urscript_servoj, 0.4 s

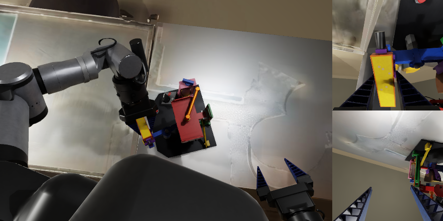R joints 45 -72 4 -127 -36 -6 84, 271 -290 216, 71 36 -60, -59 77 -24, 79. L joints -50 47 -58 -80 98 82 16, 249 117 127, -44 -35 -83, 63 -78 -1, 39. Camera 140 -1 973, 23 9 -97, 35 -94 0
servoj([0.7865, -1.2637, 0.0691, -2.2155, -0.6265, -0.0968, 1.4626]) # right
rq_move(60) # right
servoj([-0.8677, 0.8164, -1.0045, -1.3988, 1.7087, 1.4299, 0.2841]) # left
rq_move(158) # left

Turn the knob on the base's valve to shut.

rq_move(61) # right
servoj([-0.9016, 0.9198, -0.9616, -1.5250, 1.7063, 1.4381, 0.1630]) # left
rq_move(159) # left
